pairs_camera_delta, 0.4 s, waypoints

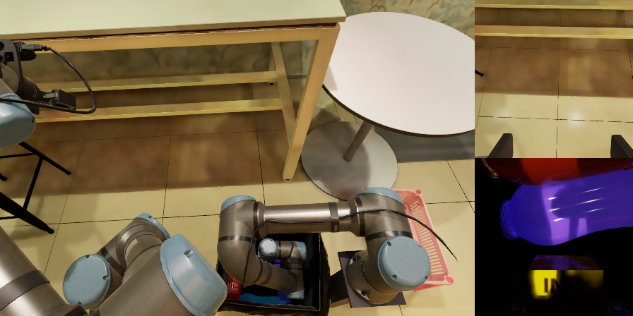R 145 518 1381, 9 52 85, -16 85 -50, 55. L -453 -121 692, -2 8 100, 100 -7 3, 87. Camera 1548, -2 -53 -85

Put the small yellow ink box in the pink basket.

R: position x=-10 y=-92 z=-146 rotation rx=+2.9 ry=+0.9 rz=+0.7 grip=-40 | L: grip=+1
